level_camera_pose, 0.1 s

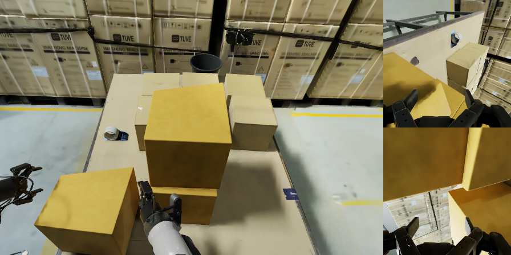R -149 829 449, -44 39 81, 0 90 -43, 89. L -565 878 523, 46 55 70, 1 -79 61, 89. Camera 1235, 4 72 69, 100 -5 0
R463707362456539581500590457089 L359720381546555570501421561089

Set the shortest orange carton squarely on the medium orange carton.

R463708364457540581497589455089 L358718383546553571502419558089
